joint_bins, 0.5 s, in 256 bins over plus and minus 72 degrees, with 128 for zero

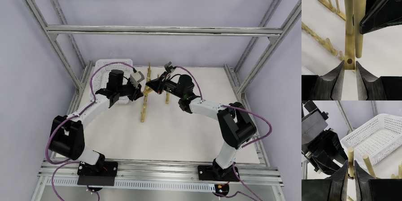R joints 34 101 61 46 -29 23, 374 58 269, 45 89 9, 85 -39 -36, 8. L joints -19 83 59 -9 32 18, 363 100 196, 51 -72 -47, -81 -58 1, 18. Camera -181 15 928, 56 3 -83, 4 -100 -1

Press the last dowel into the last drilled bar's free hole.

133 128 128 127 141 129 0 128 128 128 128 128 128 0
